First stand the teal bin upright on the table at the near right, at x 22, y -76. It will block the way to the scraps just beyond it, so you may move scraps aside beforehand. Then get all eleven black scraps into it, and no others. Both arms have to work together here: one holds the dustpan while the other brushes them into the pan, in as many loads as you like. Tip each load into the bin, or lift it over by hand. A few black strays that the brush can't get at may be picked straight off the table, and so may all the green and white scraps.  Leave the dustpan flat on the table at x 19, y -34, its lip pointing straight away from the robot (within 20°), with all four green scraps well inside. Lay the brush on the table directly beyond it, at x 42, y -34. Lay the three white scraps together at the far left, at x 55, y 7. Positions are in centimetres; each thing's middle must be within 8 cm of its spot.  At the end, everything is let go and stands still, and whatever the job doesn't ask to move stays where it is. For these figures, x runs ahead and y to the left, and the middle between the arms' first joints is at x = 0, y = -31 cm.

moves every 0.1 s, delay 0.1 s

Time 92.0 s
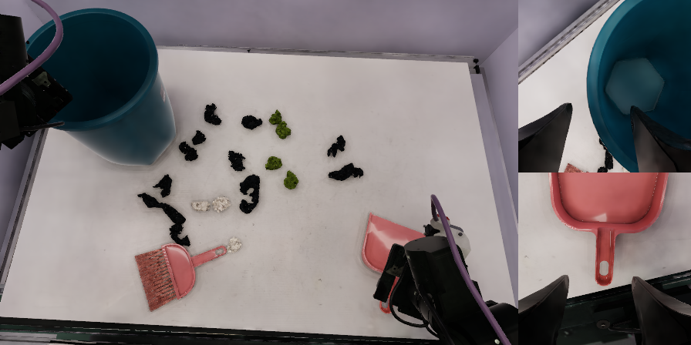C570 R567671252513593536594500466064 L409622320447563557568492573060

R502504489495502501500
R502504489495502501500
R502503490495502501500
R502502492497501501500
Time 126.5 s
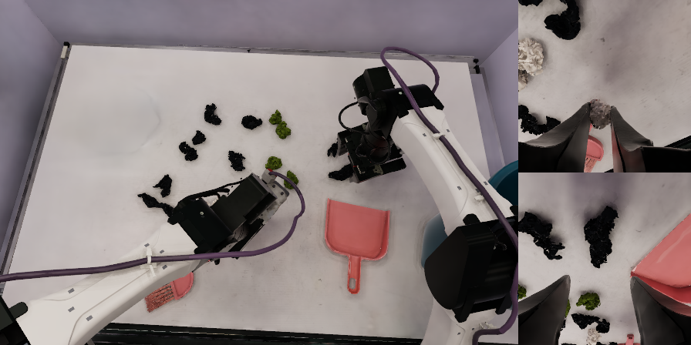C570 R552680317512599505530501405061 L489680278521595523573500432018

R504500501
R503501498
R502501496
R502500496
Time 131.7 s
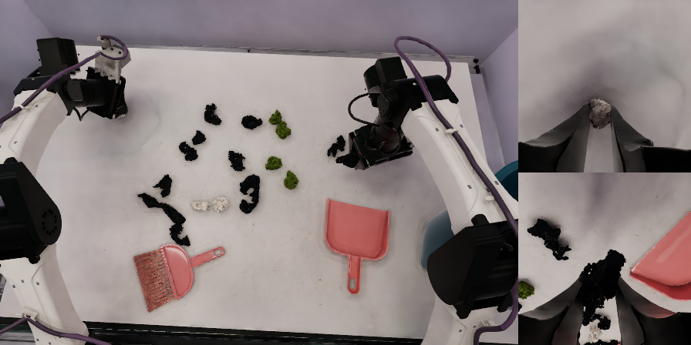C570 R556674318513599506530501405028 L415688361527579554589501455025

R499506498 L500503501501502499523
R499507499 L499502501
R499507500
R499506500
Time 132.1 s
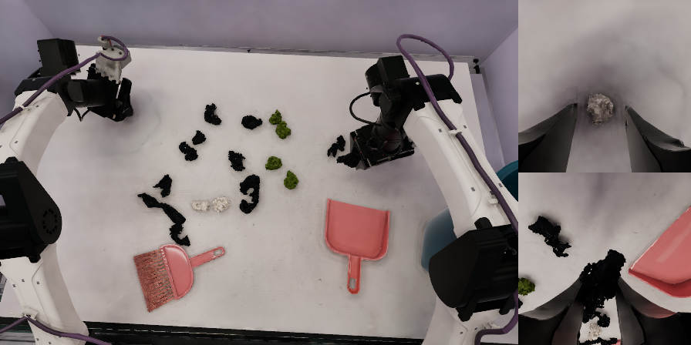C570 R556674318513599505530501405028 L415689362528579555588501453048

R499506500
R499506500 L500492497
R500506500 L500483495
R500506500 L499477494
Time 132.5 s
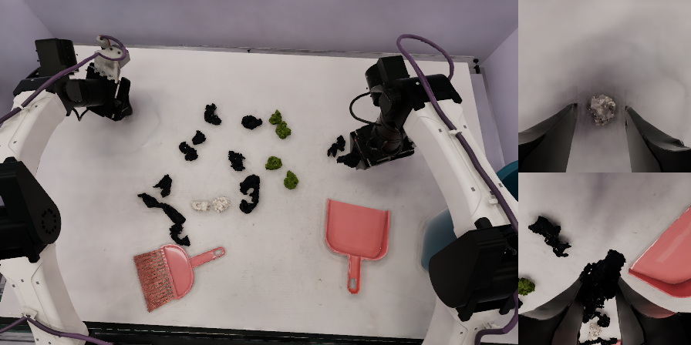C570 R556674318513599505530501405028 L415688362529578555588501453048

R500506500 L499472493499500500517
R499506500 L498467495501500500517
R499506499 L498463498502500500512
R500505499 L499462499503500501500
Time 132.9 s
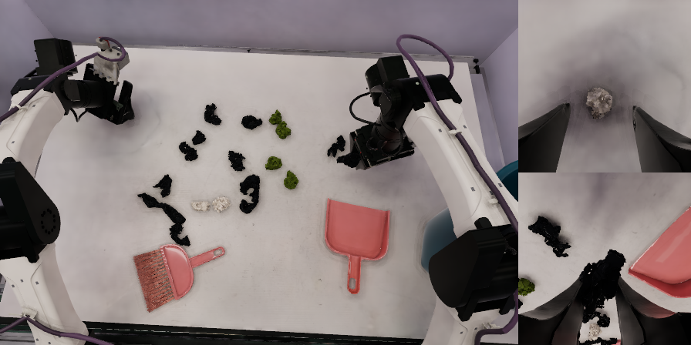C570 R556674318513599505530501405028 L414689360529580552588498453065

R500504499 L499459500504500501500
R500502498 L499459500504500501500
R499501498 L499458499504500501500
R499500499 L499456500505500501500
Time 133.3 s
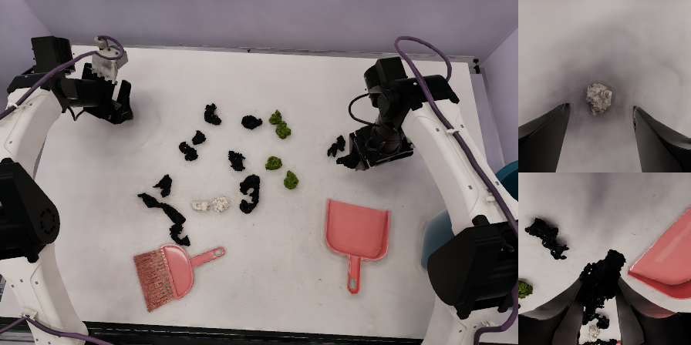C570 R556676318513599503530499405028 L414687359530581551588497453065

L499458501505500501500
L499460501505499501500
L499460502505499501500
L499462502505499501500
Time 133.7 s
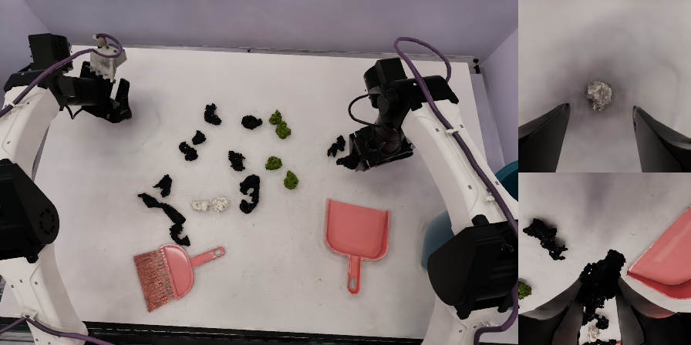C570 R556676318513599503530499405028 L414686359530581550588497453065

L499462502506499501500
L499463502506499501500
L499466502505499501500
L500475502504500501500
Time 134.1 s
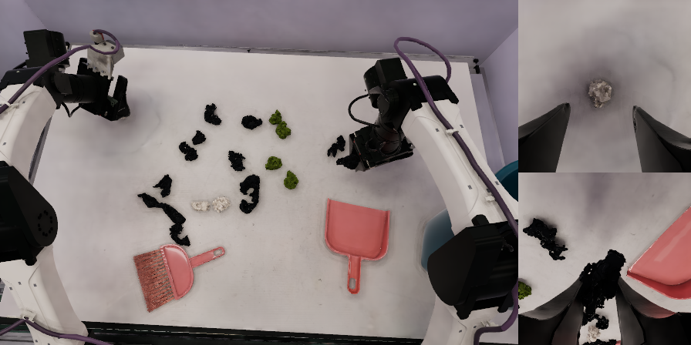C570 R556676318513599503530499405028 L414679359529579553588499453065

L500489501
L500504498
L500511497497500499500
L500511497
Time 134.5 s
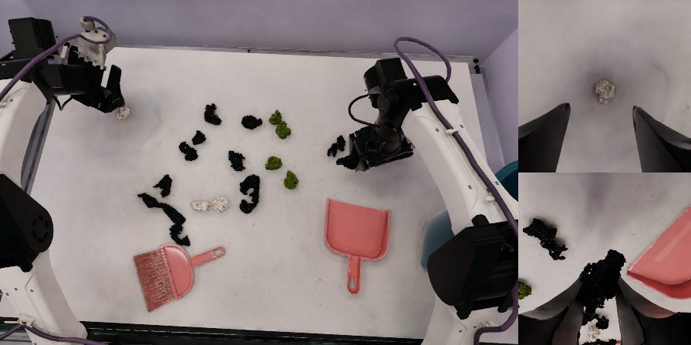C570 R556676318513599503530499405028 L414674360529578556588501453065

L500510498
L501510499
L501510499
L501510499
L501509499
L501509499
L501509499
L501508500
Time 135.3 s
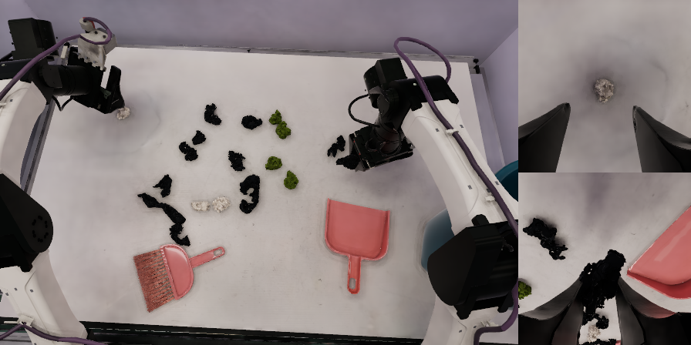C570 R556676318513599503530499405028 L414674360529578555588501453065

L500507500
L500505501
hold
L500498501
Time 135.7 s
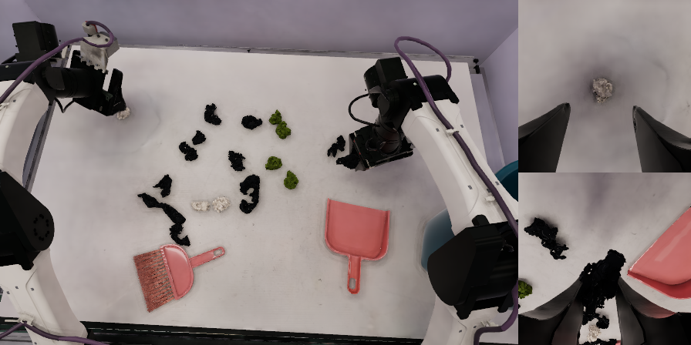C570 R556675318513599504530500405028 L414676359529579554588500453065

L500498501
L500498501
R496500500500492500500 L510492492499501501500
R492499501500484500500 L520485483498502502500
R493499501500485500500 L520484483498502502500
R490500500500480500500 L525476480500502504500
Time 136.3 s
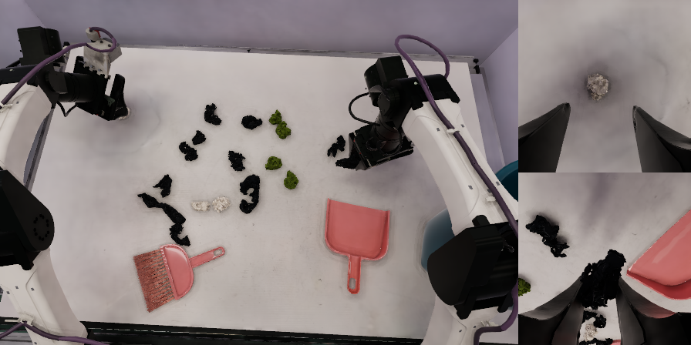C570 R555674319513599506537501407028 L415682355530582549588496452065

R486502498499476499500 L530469480502503505500
R482502498499472499500 L534471475502503505500
R481501500499469500500 L535472476503503506500
R482502499499469500500 L534476477503502506500
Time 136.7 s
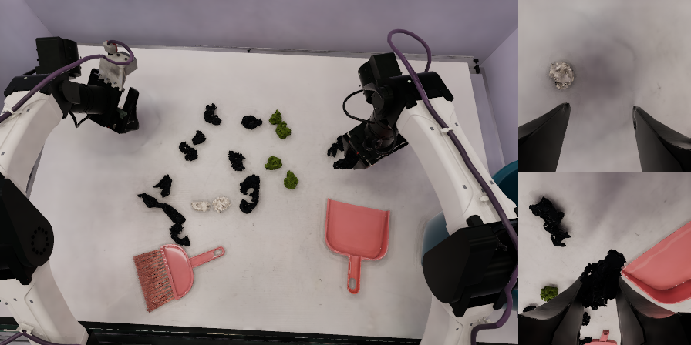C570 R552674319511599508556500417028 L425680346531584544585496448065

R484502499499469500500 L532479477502502506500
R486508499499472499500 L531480477502502506500
R486513500500475500500 L531481477502502506500
R489525500500481500500 L531481476502502505500
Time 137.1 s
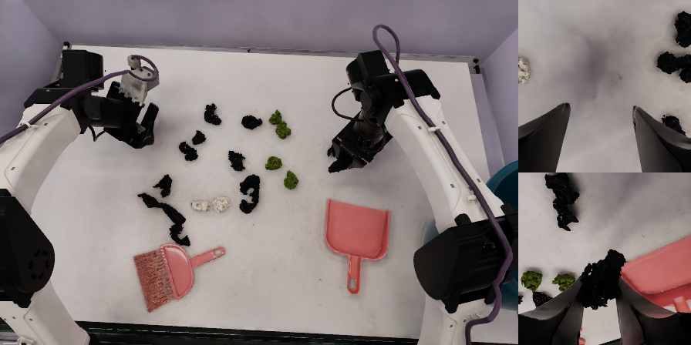C570 R548675319509599510575499434028 L435681337530587539583497444065

R492534500500486500500 L531481476502502505500
R495542498499491500500 L531482476502501505500
R496543498499494500500 L531483475501501505500
R495538500500496500500 L531483474501501505500
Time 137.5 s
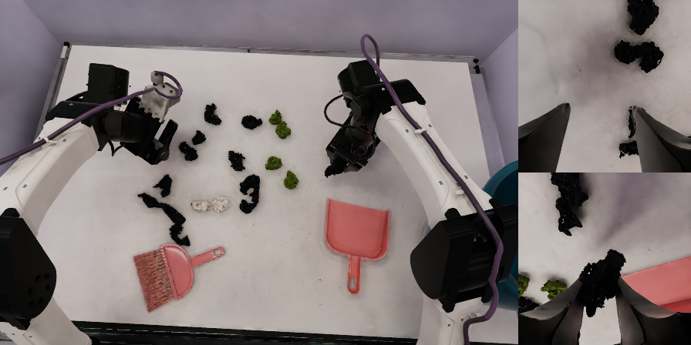C570 R547684319508599510581499441028 L444681327529589535580497441065

R495533501501497500500 L531484474501501505500
R495523501 L530485473500501505500
R496515499 L530485472500501505500
R496510498500497500530 L530486472500501505500
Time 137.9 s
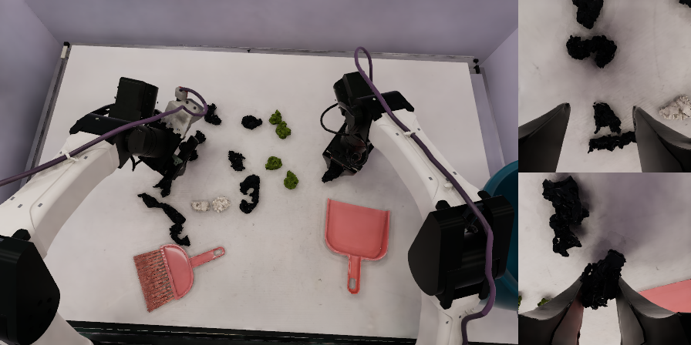C570 R547690320508599511581500442028 L455681319528591531578498437065

R497509495499497500530 L529487469499501505500
R497509494498498499523 L529488468499501505500
R497509493 L528488467498501505500
R498497493 L526488468498500505500
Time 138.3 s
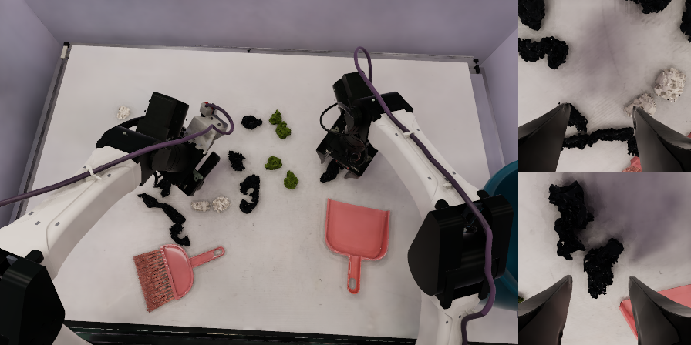C570 R546690320507599512582501442057 L465681310526593527575498434065

R499487495 L522488471498500505500
R500480496 L516488475499499505500
R501474498500500500508 L511488479500499504500
R500471499501500500508 L507488482500498504500
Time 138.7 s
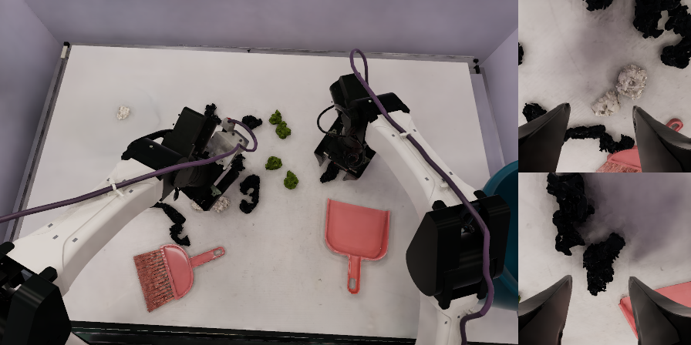C570 R546689319508599510582499443060 L472682303525594523573497432065

R500471500501500500505 L506487485501499504500
R500471500 L505486487501499503500
R500471500 L504486488501499503500
R500473499 L503486489501499503500
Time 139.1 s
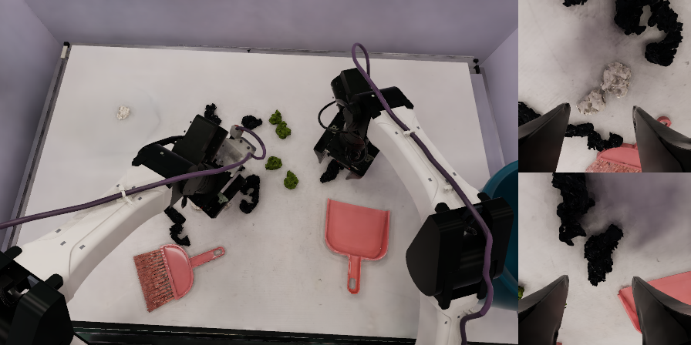C570 R546686319508599510582499443065 L475682300524595521573497432065

R500473499 L503486490502499503500
R500472500 L504486490502500503500
R500474501 L502486491502500503500
R500477501 L500486493502499503500
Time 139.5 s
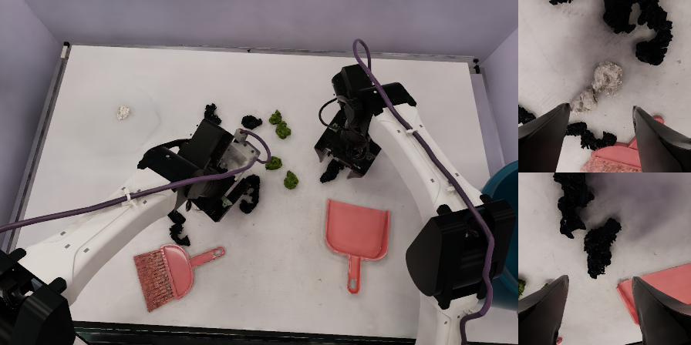C570 R546683319508599509582499443065 L477682298523595520573497431065

R500480501 L498485495502499502500
R500482501 L498485496503499502500
R500482501 L498485497503499502500
R500482502503500501500 L498485497503499502500
